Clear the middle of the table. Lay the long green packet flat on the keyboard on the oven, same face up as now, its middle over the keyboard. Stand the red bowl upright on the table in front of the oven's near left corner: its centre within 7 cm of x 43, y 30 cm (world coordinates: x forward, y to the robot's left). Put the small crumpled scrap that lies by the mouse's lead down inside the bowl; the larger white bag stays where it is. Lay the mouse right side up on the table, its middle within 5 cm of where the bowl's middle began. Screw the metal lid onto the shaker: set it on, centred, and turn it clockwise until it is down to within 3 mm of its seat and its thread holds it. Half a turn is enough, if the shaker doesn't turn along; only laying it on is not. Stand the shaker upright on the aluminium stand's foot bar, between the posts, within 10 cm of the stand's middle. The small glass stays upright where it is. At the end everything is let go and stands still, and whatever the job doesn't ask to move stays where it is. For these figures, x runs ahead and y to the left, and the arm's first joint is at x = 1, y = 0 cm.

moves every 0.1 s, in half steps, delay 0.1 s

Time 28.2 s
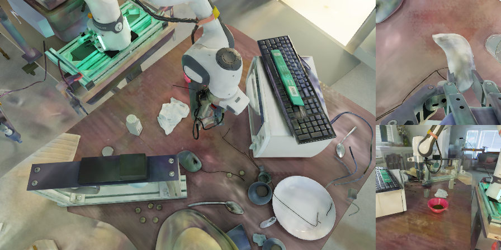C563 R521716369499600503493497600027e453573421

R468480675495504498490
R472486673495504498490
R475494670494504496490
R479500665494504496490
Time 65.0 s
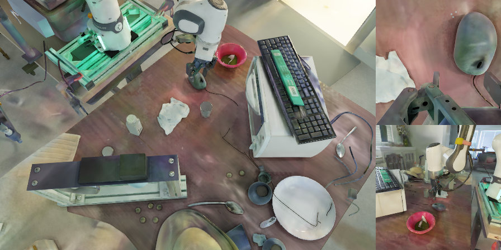C563 R503725419484598489582519554061e460564455

R344444400507470492500
R352446404506468490500
R361448409508468489500
R369448412508470489500
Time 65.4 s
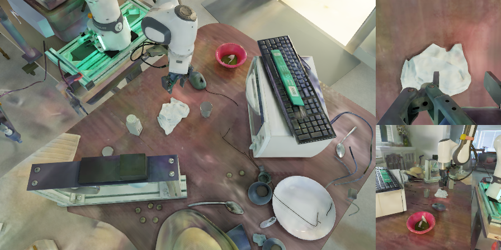C563 R480719399487599490574516565061e446557447

R381452417506470490500
R390454422506472490500
R399460428506474490500
R404464433506476490500
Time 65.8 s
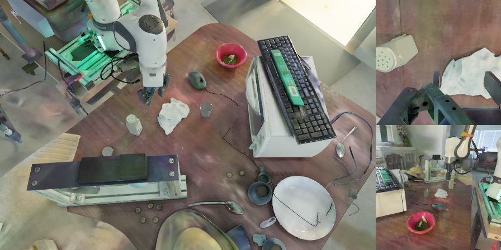C563 R460713383491599492564511576061e434554442

R406470434505476493500
R409474430505476493500
R408480424506476495500
R408484418507476497500
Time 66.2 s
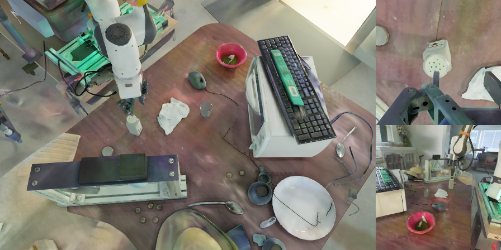C563 R445710371496600493556508583061e428554440

R402496411510474497500
R399510404510472497500
R398534402510472497500
R400554402511474499500
